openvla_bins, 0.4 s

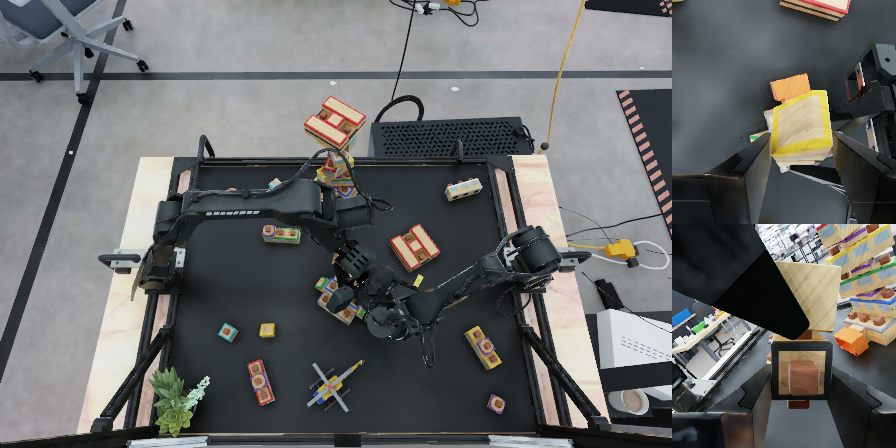R 15 95 909, -60 -68 42, 71 -22 67, 31. L 16 63 882, 30 42 86, 66 56 -50, 38. Camera 1010, 0 -41 -91

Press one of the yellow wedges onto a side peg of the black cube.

128 128 128 128 128 128 0 128 127 128 128 128 128 0
